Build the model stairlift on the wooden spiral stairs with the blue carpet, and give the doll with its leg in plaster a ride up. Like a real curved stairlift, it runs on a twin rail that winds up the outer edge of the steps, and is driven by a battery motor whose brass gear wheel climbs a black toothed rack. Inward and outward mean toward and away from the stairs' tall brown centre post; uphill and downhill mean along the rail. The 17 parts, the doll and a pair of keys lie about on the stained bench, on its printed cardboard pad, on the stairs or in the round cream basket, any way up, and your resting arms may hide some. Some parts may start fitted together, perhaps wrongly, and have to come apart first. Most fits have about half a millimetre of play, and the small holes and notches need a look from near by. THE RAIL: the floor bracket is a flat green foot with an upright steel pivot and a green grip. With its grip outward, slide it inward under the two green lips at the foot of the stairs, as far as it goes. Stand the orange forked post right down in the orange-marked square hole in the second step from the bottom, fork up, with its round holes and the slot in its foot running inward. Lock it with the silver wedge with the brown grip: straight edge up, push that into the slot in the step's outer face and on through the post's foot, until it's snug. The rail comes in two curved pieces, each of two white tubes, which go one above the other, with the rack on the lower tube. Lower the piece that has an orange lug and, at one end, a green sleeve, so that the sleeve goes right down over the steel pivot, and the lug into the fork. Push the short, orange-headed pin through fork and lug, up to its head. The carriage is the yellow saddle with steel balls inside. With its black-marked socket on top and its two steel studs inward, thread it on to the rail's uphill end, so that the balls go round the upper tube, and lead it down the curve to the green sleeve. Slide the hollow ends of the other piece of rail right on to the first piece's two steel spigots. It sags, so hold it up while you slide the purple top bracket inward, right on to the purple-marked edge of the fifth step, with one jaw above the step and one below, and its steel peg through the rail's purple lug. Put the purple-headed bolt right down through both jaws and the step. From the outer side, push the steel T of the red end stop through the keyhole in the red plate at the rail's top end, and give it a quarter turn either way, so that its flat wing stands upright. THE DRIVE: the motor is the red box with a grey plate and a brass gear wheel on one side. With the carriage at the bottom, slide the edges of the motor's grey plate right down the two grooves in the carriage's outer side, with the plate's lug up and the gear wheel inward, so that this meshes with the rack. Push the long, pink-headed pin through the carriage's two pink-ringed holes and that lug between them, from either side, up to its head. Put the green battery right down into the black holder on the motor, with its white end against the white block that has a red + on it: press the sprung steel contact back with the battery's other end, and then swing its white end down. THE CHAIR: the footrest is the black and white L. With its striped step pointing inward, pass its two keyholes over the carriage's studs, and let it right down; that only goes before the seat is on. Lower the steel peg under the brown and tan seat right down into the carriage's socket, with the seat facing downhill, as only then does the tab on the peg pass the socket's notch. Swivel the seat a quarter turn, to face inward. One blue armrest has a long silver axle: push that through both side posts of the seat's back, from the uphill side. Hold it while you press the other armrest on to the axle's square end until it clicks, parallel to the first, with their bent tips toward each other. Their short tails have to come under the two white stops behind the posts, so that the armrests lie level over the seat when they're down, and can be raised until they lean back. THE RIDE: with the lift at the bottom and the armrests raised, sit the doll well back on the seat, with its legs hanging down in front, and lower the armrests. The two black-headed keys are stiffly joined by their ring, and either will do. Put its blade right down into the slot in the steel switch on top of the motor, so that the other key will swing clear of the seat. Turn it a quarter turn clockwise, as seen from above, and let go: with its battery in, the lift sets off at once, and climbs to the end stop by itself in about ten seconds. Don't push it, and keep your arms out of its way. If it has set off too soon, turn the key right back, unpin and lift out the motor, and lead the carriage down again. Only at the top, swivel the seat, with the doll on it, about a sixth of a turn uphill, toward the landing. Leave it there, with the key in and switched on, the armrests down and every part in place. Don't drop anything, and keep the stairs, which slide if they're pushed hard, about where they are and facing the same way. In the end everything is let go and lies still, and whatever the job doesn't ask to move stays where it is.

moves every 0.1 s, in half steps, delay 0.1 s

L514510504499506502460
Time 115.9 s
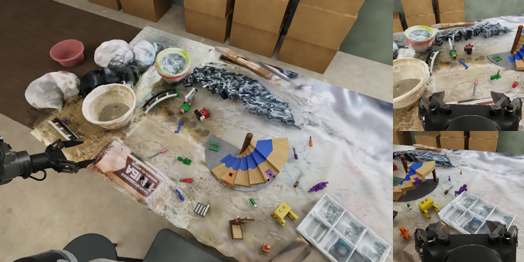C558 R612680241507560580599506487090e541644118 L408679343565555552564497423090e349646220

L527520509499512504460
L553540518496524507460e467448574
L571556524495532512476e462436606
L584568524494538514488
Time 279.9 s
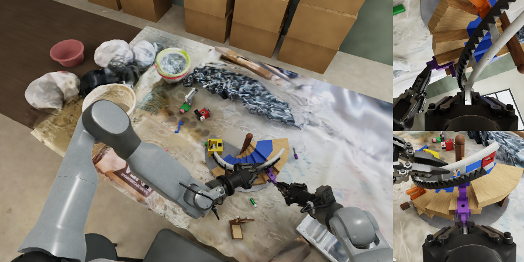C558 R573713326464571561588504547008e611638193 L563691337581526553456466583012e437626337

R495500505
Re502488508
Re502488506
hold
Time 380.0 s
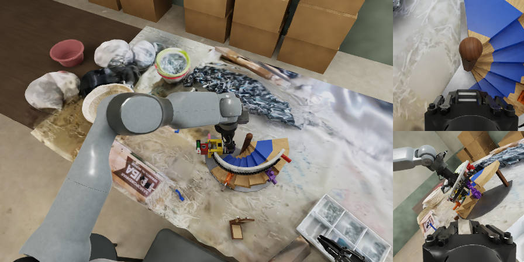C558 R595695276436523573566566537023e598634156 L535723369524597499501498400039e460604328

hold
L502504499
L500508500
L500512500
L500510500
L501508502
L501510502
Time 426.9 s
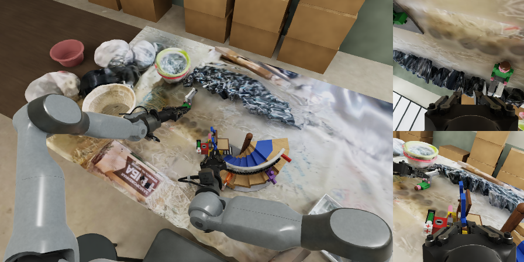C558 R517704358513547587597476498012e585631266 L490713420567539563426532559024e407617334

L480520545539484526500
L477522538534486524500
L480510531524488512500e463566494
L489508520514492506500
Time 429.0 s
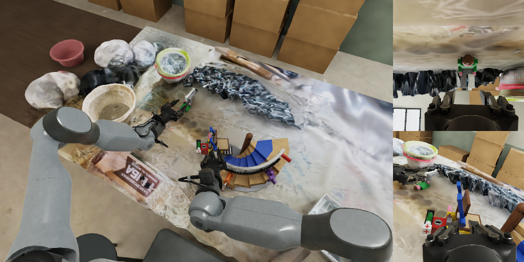C558 R517704358513547587597476498022e585631266 L485717430550528582415498553049e408631334

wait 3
L504504507
L509506516
L510508522
L511508524e493532496
L514510527e495536495
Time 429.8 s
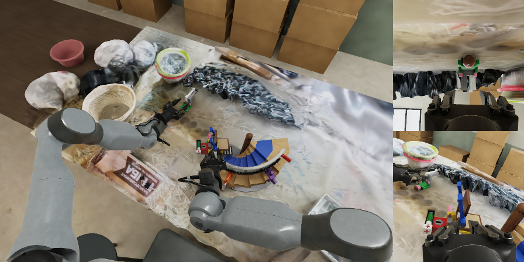C558 R517704358513547587597476498022e585631266 L488719433551529581416497554050e410634335

L510508535
L513506532
L514506527
L505504517
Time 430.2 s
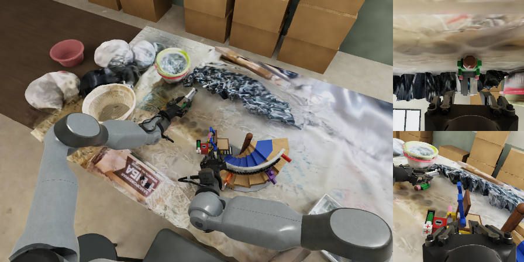C558 R517704358513547587597476498022e585631266 L491720438551528581415498553050e411639334

L500500508
L497500503
hold
hold
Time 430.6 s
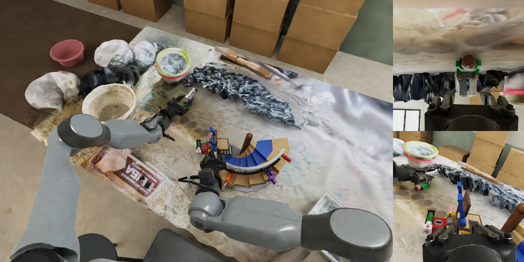C558 R517704358513547587597476498022e585631266 L491720440551528582415498553050e413640335

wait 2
L498500501498500501460
L500500500498500501460
L500496500499500498461
L502496499501500498469
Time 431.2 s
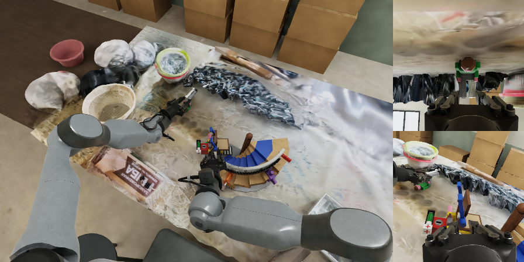C558 R517704358513547587597476498022e585631266 L491721440550529581415498553032e412640334

L500496500502500499469
L500500500500500500469
hold
hold
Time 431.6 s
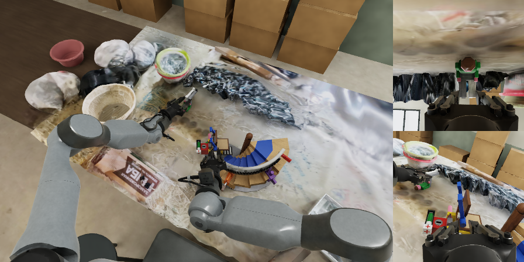C558 R517704358513547587597476498022e585631266 L491721440551529581415499553032e412639334

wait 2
R497490482 L500478500
R494482464 L500458500
R495474452501496502500 L504442499501502502490
R500470448 L507442494
R525470457500492506500 L520452482494510510490
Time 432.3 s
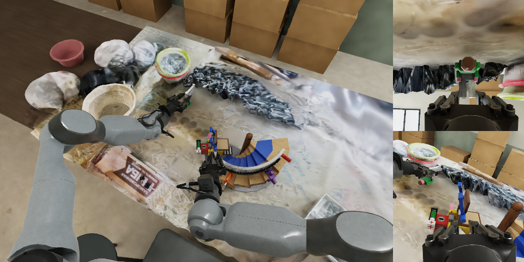C558 R516699349512547587597476500022e589628261 L491711440551529581416498553032e409632334

R543476467496486509500 L531464470490518515490e469456494
R586470465496482514500 L548458455488528522490e473442491
R605464458497478518500 L558452446486532525490
R631460448497482518500 L566442440485534527490
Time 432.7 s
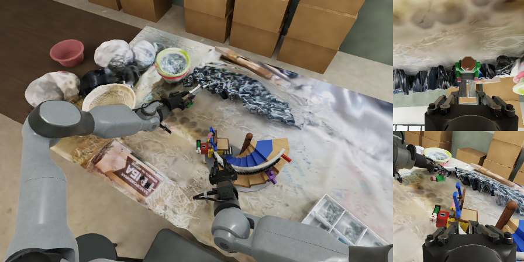C558 R524694341490550586597487519022e602622237 L500704432558545568427491568032e405621333

R636460445497484518500 L563446436484532532490
R636466445497484518500 L563444435486532533490
R638476444494486516500 L562444433486532531490
R642492445492488517500 L558446432486530533490
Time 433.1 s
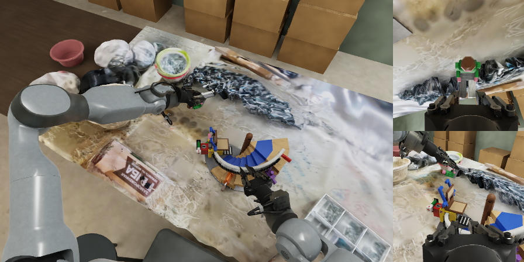C558 R542689330471552580594499535022e611619201 L511696420559564550445487582032e408607332

R639502446492486515500 L556446434489530534490
R638516442489486513500 L556446434489528534490
R631520442487486512500 L550450434489526534490
R626524439486488510500 L549456430489524534490
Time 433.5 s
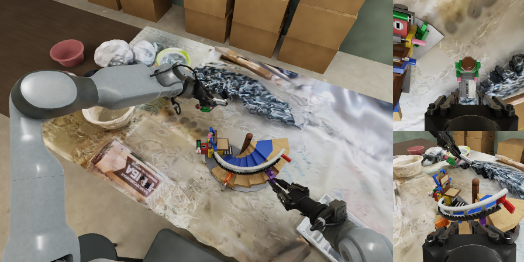C558 R568690316451554569586514550022e608624178 L524687402547584527470486594032e423592329

R623522436486488508500 L549460430489522536490
R618522431483486507500 L547472422490522538490
R618520431483486505500 L544480421490522538490
R602518440484490502500 L535502419490518538490e616476461
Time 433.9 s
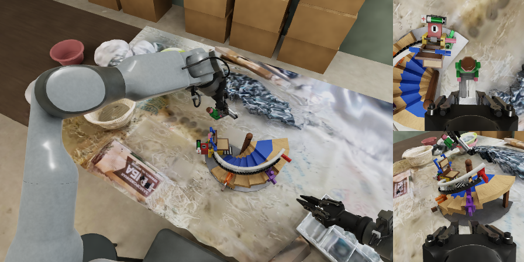C558 R587692304442557558579523557022e608625176 L533682386529595514488489599032e440584324

R585518449484492502500 L530520423492514538490e615490459
R556514463488494501500 L517536437492512531490
R541512476492496500500 L512546453494508524490
R519508486 L504558478498502515490
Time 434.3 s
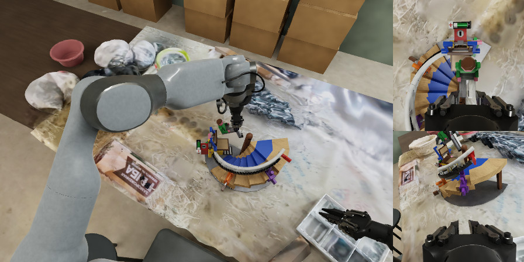C558 R602694295437561548575530559022e609623181 L539688370505600504500496600032e460584319

R509508493 L509564489500502508490
R501506496 L504560499
R499504496 L510552497499500502490
R499504496 L507540502
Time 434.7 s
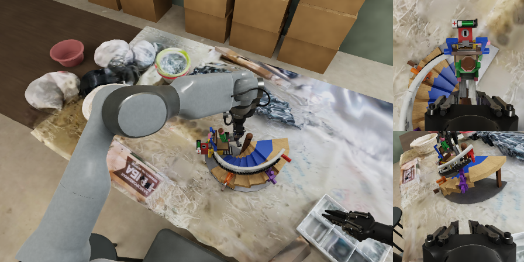C558 R604694294437561548575531559022e609622182 L541699368501600504501496600032e465590320

R499504496 L506534500499500502490
R501504498 L501518502
R501504498 L502506499
R501504498
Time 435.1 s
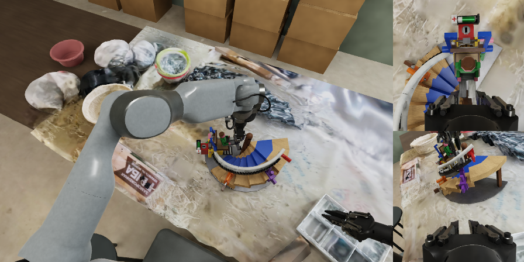C558 R603695294437561548575531559022e609622182 L542704368500600503501497600032e466595322

R499504498
R499504498
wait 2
L496506501500500500508
L496512501
L496512499
L496512495
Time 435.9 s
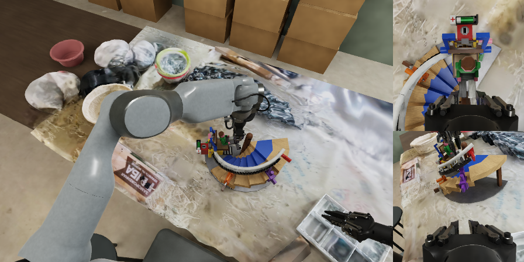C558 R603695294437561548575531559022e609622182 L541705368500600504501496600032e466596322

L495510497
L495512495500498500500
L497508497
L496508495
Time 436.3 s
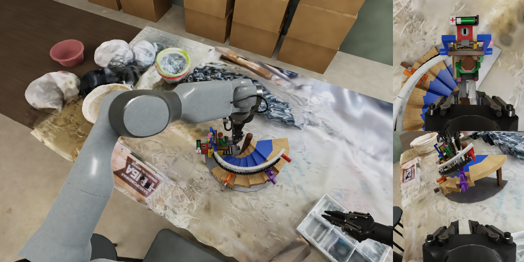C558 R603695294437561548575531559022e609622182 L540707369500600504500496600032e465596323

L495510495
L493512496499500502500e510498493
L491512496e513500494
L490510501502502506500
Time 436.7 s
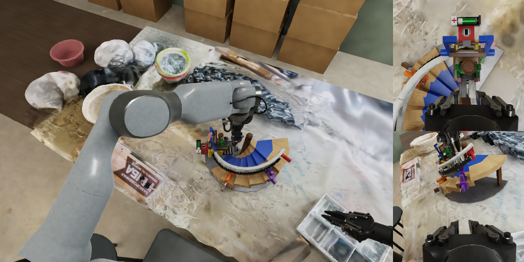C558 R603695294437561548575531559022e609622182 L540708368499600504500496600032e465596323

L490506501
L493508498
L493510496
L493510496499500502500
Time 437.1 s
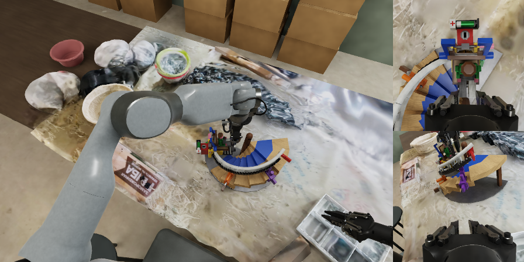C558 R603695294437561548575531559022e609622182 L538709369498600505501495600032e466596322

L495506495
L498504499
L498504499
L498504499
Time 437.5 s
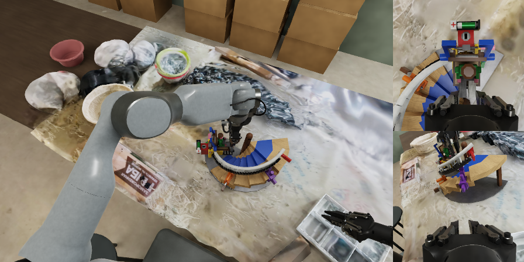C558 R603695294437561548575531559022e609622182 L538709368497600504500496600032e466596323

L498504499
L498504499
L498504499
L498504499
L498504499
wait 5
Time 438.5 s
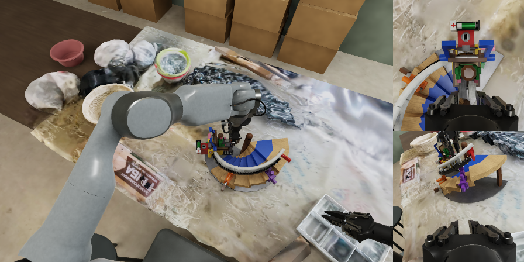C558 R603695294437561548575531559022e609622182 L538710368496600504501496600032e466596323

hold
L498500499
L494500500
L491498498
L496496501
L500496500
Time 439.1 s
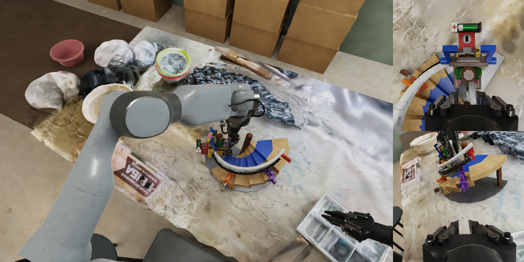C558 R603695294437561548575531559022e609622182 L536711368496600504501496600032e465596323

L501496502
L501496502
L501496502
L501496502
L501496502
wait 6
L500500500500500500514
L500500500500500500513
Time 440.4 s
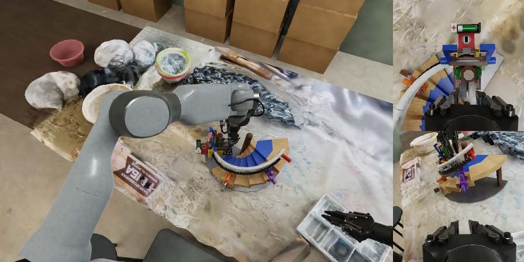C558 R603695294437561548575531559022e609622182 L536710368496600504501496600033e465596323

L500500500500500500510
hold
hold
hold
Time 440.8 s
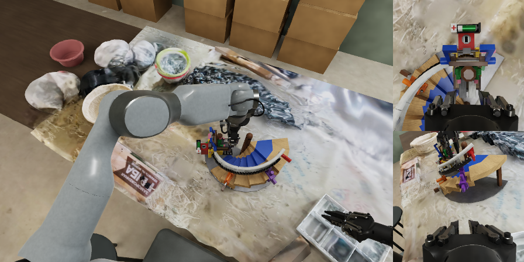C558 R603695294437561548575531559022e609622182 L536710368496600504501496600044e464595323

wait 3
R490498507503494495500 L502482499499500498500
R477496515504488491500 L504464499501500496500
R453488532507476481500 L502442501500498492500
R436480547509466474500 L501434498497498488500
R420474556513458471500 L492440502489494482500
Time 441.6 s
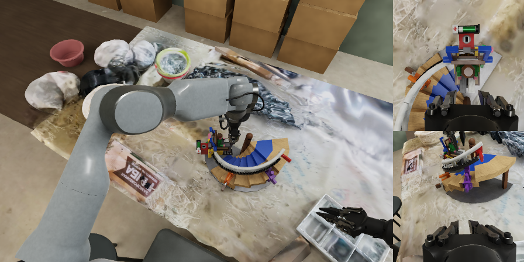C558 R598695298438566542570522568022e610620186 L537702368500600504500496600044e461591322

R419476558514456469500 L484452502483490478500e446472507
R416478557514456467500 L469454509475484472500e425480513
R414478557514456467500 L461450509472480466500
R412478558514456467500 L452450514469476463500
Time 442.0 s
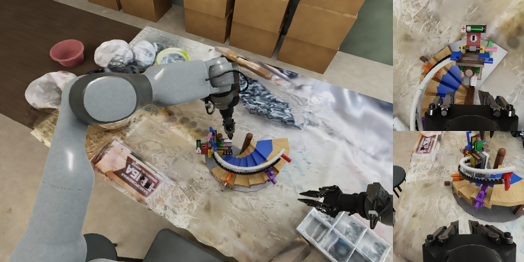C558 R584692308444576531550501587022e610614198 L533690369519598490492511599044e448586324

R414478557514456467500 L455452504466476462500
R412478556515456467500 L455454504467476464500e412502506
R412480556515456467500 L454456505467474464500e419504500
R411480554515456467500 L446460509467474466500
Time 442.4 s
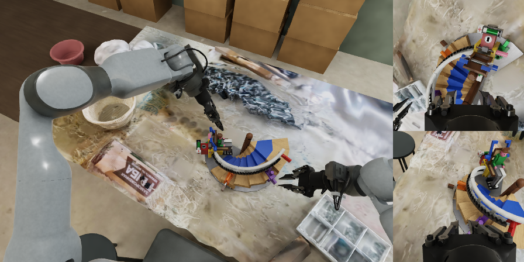C558 R566689321456587524516482597022e608604214 L523677371551581473481541589044e424588327

R414482556515456467500 L444464508465474464500
R411484554517456466500 L448464506465474464500
R411486554517458466500e463466581 L449466504465474464500e423526493
R409486553517458466500e458470580 L447464505465474464500e428524489
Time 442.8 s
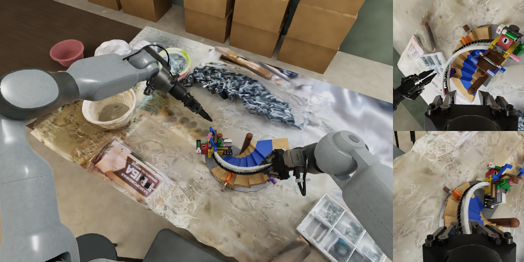C558 R553687330470592524486471595022e602597228 L513669374573560468480564574044e408593327

R409488553517458466500 L443468504465476466500
R408492551517458466500 L443466506465476464500
R409490553517458466500 L445470505465476464500
R409490553517458466500 L454474505469478471500
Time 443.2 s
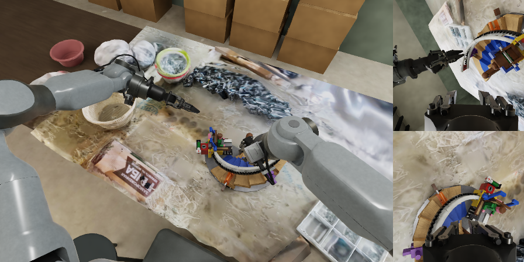C558 R536685343487594530450468580022e591590245 L499660376592526473490586550044e392600324

R411490552519460465500 L463478502475482476500
R417492546518464470500 L475486499482490482500
R426494540515468473500 L481492499488494489500
R447506532509476481500 L494496500495496495500
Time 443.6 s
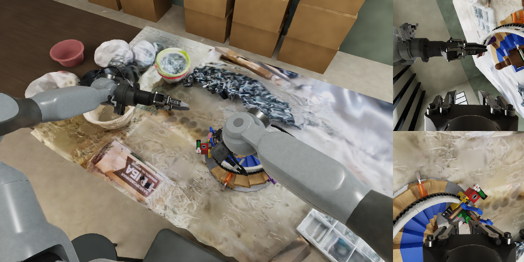C558 R521684352499591540425473560022e579585256 L493657377597510479498593537044e383605321

R462516527507484488500e477518536
R484534525503494495500e494536531
R490546522 Le509492504
R497540519 Le509492504
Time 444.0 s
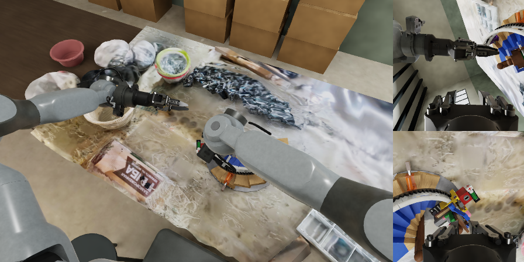C558 R516688357501590543420475554022e574587262 L493656377597509479499593537044e383605321

R499534513
R500518506e507524509
R502508501e507518504
R503506497
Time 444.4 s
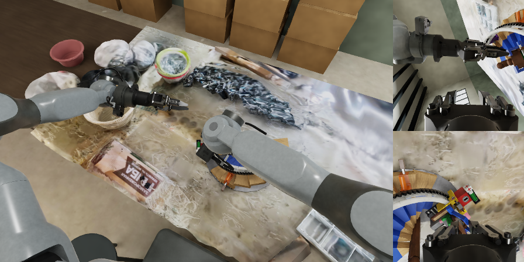C558 R516692360501590544419475554022e574591265 L492657377597510479498593537044e383604321

R505506496
R505506496
R505506496
R503506497
R503506497
R503506497
R503506497
R503506497
R503506497
R503506497
R499504498500500500506
R496502499500500500506
R496502499500500500505
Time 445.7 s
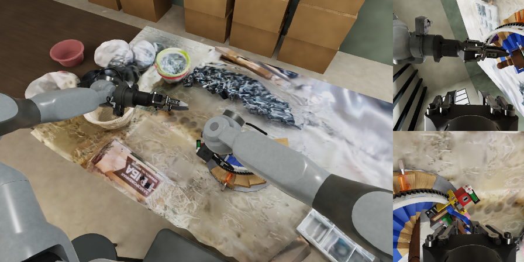C558 R516692360500590544420474554026e574592266 L493657377597510479498593537044e383604321

R495504497497502497500
R495506497496502495500e497518513
R494504500e499522513
R490504501499502498500
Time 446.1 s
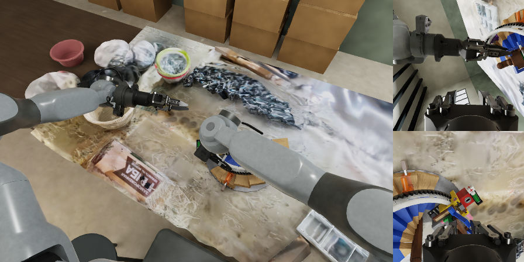C558 R515694359503591542420477555028e573594267 L493657377597510479498593537044e383604321

hold
R494498502
R496498501
R499496502
